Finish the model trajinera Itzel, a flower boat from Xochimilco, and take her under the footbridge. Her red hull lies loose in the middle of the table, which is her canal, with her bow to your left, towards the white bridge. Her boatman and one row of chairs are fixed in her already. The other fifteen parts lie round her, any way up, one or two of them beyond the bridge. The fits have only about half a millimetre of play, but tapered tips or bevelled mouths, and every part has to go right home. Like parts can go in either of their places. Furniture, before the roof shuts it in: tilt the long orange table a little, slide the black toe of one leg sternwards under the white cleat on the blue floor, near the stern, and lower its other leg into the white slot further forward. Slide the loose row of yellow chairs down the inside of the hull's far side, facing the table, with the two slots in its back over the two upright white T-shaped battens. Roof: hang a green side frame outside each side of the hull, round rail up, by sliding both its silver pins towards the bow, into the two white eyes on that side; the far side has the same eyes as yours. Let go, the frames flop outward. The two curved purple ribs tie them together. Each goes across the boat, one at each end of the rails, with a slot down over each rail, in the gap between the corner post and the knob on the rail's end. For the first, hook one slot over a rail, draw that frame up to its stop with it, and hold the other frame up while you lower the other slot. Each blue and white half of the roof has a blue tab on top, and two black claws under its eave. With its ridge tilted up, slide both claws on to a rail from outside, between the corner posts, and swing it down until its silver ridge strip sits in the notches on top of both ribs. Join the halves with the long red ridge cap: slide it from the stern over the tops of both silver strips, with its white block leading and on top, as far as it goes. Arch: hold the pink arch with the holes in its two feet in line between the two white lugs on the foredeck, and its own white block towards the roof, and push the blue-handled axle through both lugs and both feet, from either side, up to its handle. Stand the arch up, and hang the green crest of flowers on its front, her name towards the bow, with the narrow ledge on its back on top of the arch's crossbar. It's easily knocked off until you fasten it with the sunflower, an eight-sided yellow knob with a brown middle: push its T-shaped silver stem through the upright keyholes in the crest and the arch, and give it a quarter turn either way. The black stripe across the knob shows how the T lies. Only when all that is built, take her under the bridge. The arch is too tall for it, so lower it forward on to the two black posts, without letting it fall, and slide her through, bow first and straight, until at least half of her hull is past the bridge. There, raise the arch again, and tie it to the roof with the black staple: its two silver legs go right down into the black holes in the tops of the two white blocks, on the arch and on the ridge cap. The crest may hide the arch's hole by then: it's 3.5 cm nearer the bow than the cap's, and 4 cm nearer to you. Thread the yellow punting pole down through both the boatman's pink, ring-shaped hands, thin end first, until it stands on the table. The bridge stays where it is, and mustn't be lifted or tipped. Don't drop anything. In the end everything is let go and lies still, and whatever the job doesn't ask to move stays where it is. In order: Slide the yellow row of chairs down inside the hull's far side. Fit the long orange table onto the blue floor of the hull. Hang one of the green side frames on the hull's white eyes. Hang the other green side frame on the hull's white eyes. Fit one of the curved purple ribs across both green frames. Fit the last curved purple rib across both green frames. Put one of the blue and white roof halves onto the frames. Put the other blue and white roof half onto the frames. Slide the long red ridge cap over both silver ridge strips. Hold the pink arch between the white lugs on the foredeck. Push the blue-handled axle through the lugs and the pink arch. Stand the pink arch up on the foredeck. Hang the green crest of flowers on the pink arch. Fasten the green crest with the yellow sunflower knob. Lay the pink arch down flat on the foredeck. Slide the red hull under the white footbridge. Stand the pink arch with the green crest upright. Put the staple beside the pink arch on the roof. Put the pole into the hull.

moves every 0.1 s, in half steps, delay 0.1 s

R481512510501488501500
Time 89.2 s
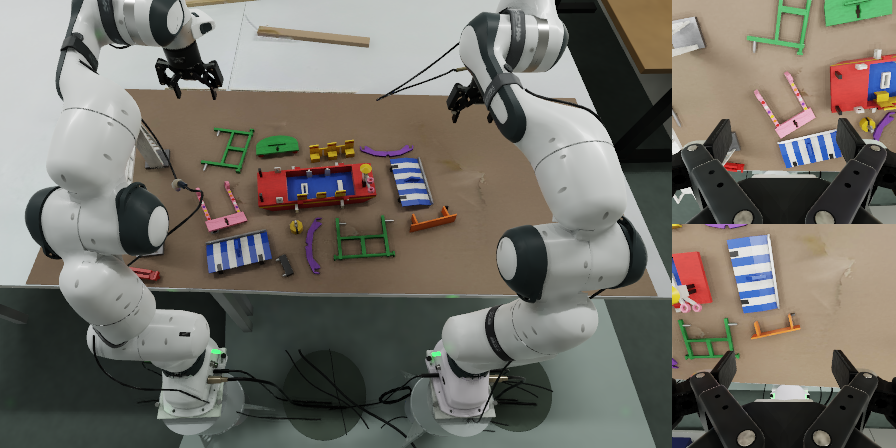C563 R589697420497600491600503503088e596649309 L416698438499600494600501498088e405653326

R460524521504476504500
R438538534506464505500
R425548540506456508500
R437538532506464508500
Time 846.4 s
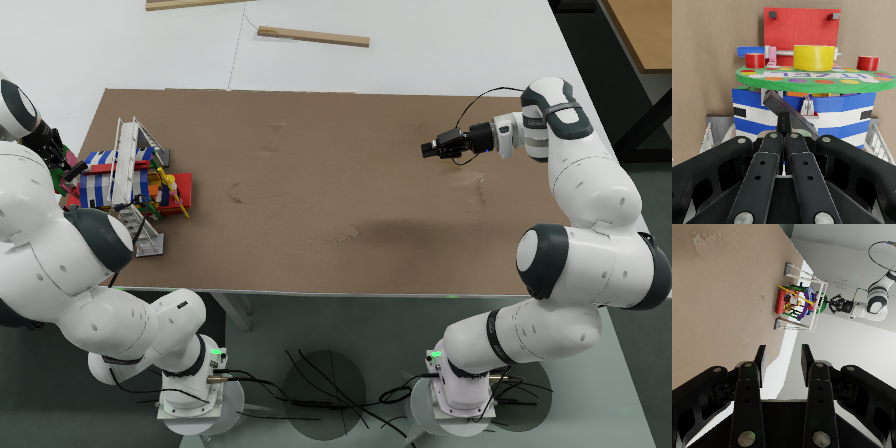C563 R561713411405532495470408477036e604648305 L328723402500600500485500599000e398647303

L584376481499500499537
L592378477499500499526
L595382474499498499540
L593386473499498499531
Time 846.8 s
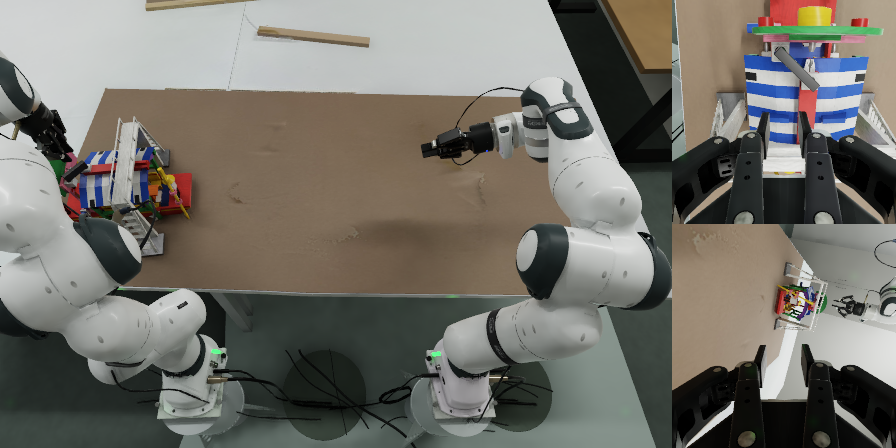C563 R561713411405532495470408477036e604648305 L339708401500600500486500599033e402647299

L590388473499498499540
L590388473499498499531
L565416478499498499521
L539442483499498499510
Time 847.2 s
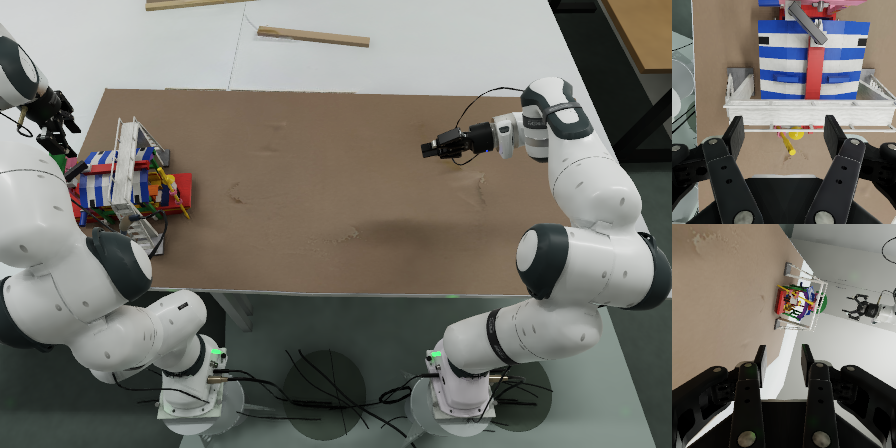C563 R561713411405532495470408477036e604648305 L351694398500600500486500599075e407647294

L518466486
L509478490
L508480491
L508480491
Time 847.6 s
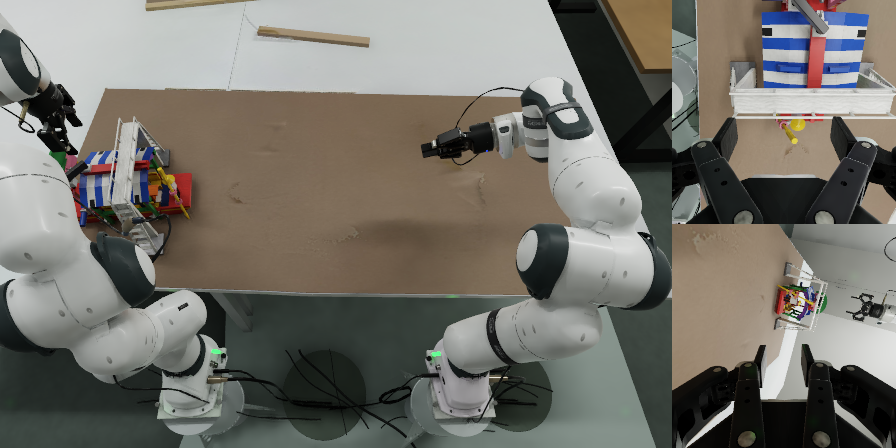C563 R561713411405532495470408477036e604648305 L354691397500600501485499599080e408647293

L505480494
L503484497
L500492500
hold
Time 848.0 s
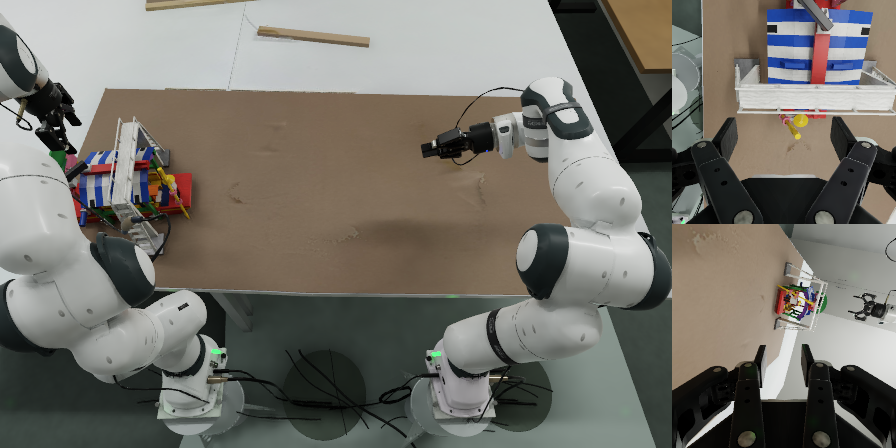C563 R561713411405532495470408477036e604648305 L355688396500600500485500599080e408647293

hold
hold
hold
hold
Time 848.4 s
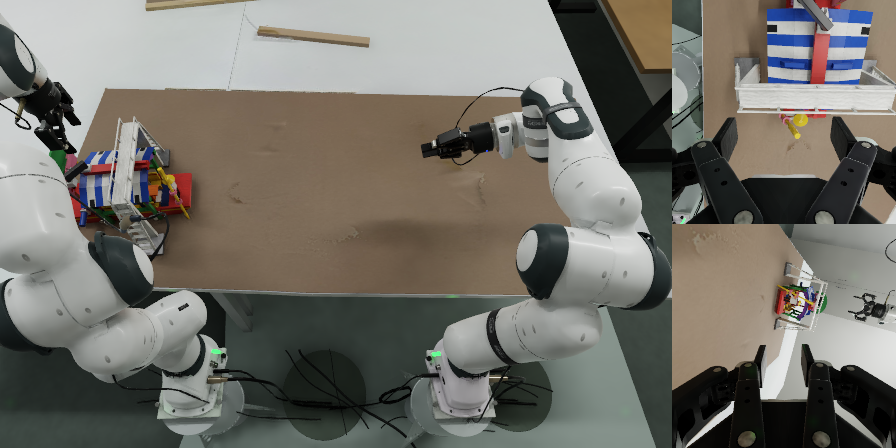C563 R561713411405532495470408477036e604648305 L355689396501600500485501599080e407647293

hold
hold
hold
hold
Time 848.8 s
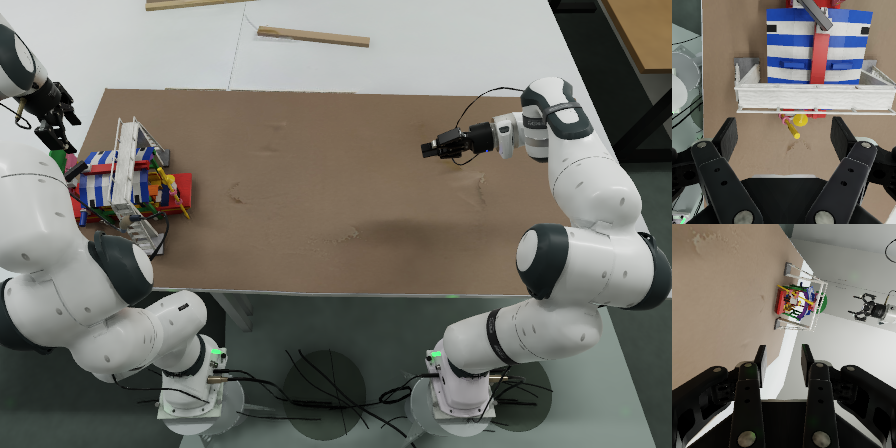C563 R561713411405532495470408477036e604648305 L355689397501600500485501599080e407647293

hold
hold
hold
hold
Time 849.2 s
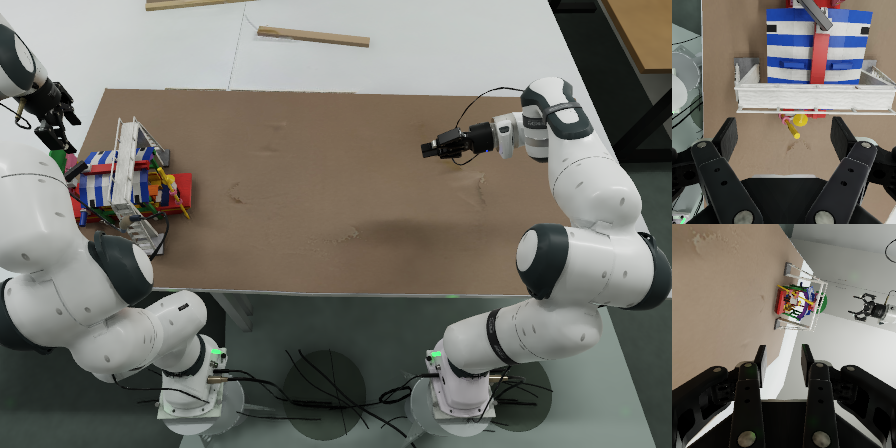C563 R561713411405532495470408477036e604648305 L355689397501600500485501599080e407647293

hold
hold
hold
hold
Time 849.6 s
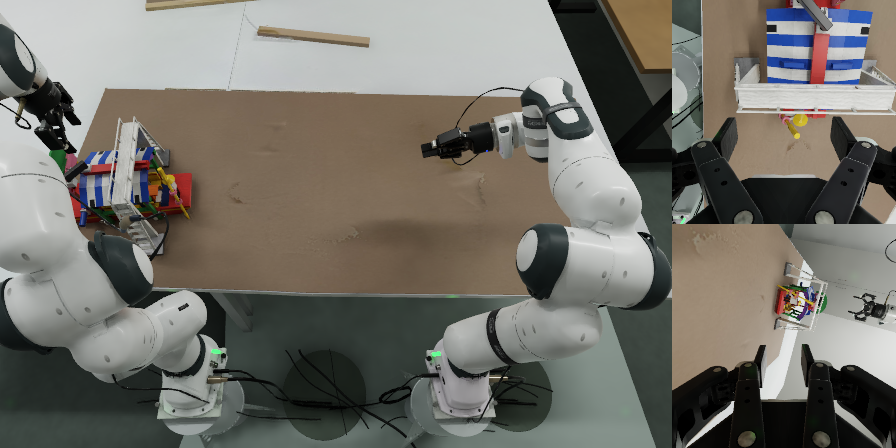C563 R561713411405532495470408477036e604648305 L355689397501600500485501599080e407647293

done
